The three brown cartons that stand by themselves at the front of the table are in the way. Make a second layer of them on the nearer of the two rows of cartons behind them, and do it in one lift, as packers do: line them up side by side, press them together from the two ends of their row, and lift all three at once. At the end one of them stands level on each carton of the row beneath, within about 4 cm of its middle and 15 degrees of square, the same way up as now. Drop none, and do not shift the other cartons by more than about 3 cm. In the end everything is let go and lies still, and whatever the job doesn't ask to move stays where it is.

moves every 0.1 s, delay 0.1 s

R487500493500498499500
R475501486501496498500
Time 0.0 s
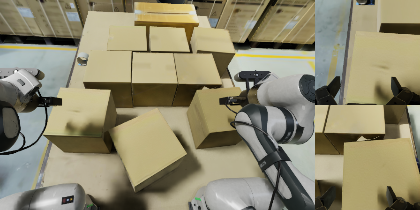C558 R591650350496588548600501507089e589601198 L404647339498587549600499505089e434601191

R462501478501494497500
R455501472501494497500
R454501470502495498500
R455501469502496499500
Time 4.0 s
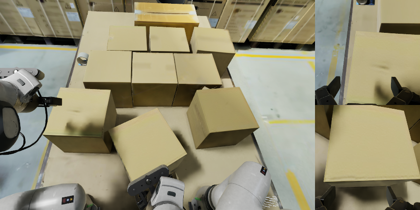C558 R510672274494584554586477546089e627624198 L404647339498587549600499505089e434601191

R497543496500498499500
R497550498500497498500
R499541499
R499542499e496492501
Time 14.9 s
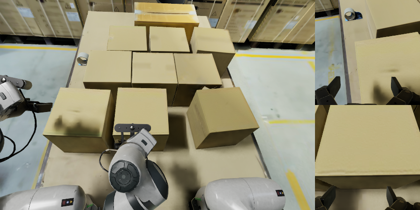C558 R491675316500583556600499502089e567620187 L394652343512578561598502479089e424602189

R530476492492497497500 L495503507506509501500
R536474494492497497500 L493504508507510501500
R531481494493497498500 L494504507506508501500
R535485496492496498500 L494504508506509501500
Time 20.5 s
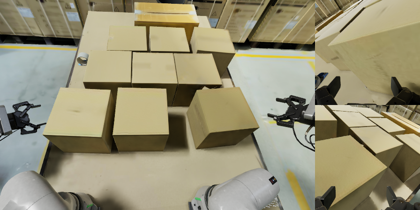C558 R647662355439552560554472579089e634622206 L375696354575539553532547418089e357636207

R499542520507480498500 L501511504507510499500
R497547521508479498500 L501512503507511499500
R493540518507481499500 L501510503506509498500
R488541519508481500500 L501510504506509498500
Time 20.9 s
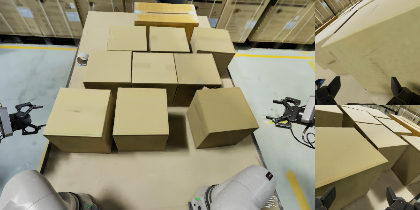C558 R652674359433549556544467583089e644627213 L376699354579538548526551418089e355640209

R485542519509480500500 L501511504507510499500
R483547519510479500500 L502513503507511499500e487518518
R483539517509482500500 L501511503506510499500e489513518
R482540518509481500500 L501511503506510499500
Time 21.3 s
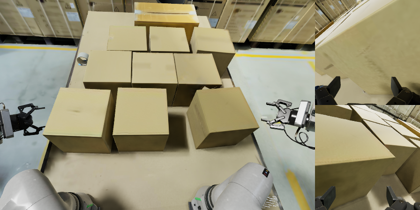C558 R651686363426544550534461585089e651636220 L377702354582536544519555419089e352643212

R482541518510480500500 L501510503507511499500
R482542517511479499500 L501510503507511498500
R483533515509482499500 L500508504506509498500
R484529515509482500500 L500508504506509498500e490510519
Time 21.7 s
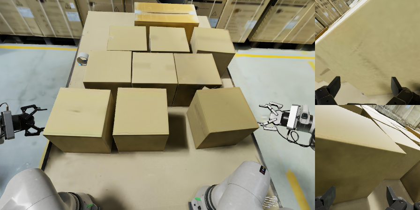C558 R650697366420540544524454585089e656644227 L377705354585535539512559420089e350644216

R484525513509482500500e516511538 L500508503506509498500e490509519
R486524511509483499500e514505539 L500508502506509498500
R486521510508484499500 L500507503505508498500
R486515510507486499500 L500504503504507497500
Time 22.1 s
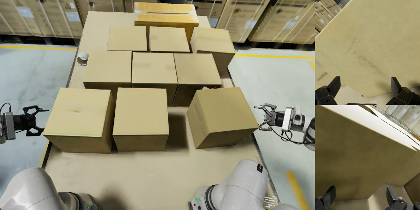C558 R649704368415537538515448584089e660650233 L377708354588534534506563422089e348646220

R486510509507486500500 L500503503504507497500
R486508508508485500500e509493534 L500503503505507497500
R486507507509485500500e509493535 L500504503505507497500
R486508508508485500500 L500505503505507497500
